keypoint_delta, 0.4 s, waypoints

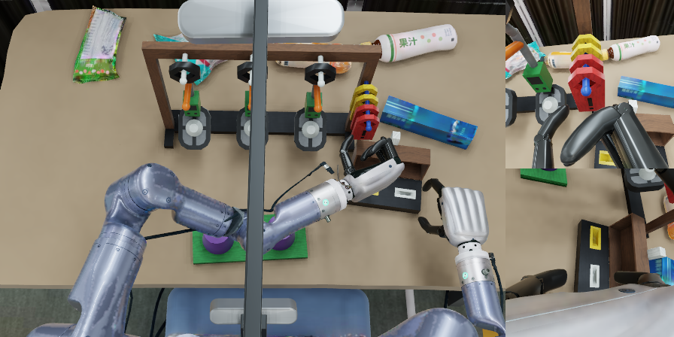R 331 1146 391, -53 74 41, 10 -42 90, 50, tips -13 87 137, -25 123 153, -27 73 96, -43 81 86, -57 79 69. L 214 1073 492, -2 56 83, 99 10 -4, 52, tips 23 80 131, 44 122 147, 37 72 86, 53 78 76, 67 77 62. Camera 1278, 0 93 38, 100 0 0

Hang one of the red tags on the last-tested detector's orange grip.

R500500500499502496500498504t500501499m500500500 L499517525507501500495500500t500501499i500500500m500500500
